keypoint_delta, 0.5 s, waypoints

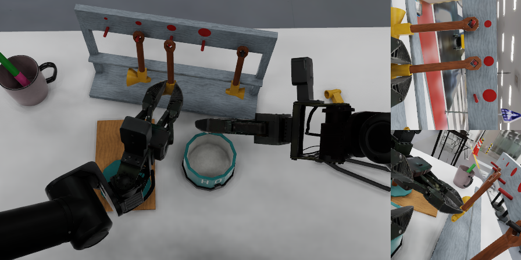R 41 735 343, -86 45 26, 52 77 38, 40. L -29 773 449, 28 13 95, 96 -1 -28, 18. Camera 865, 3 91 41, 100 -3 0

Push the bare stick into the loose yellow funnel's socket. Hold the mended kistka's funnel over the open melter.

R501501501497496497502503500 L501501504482499504516499494
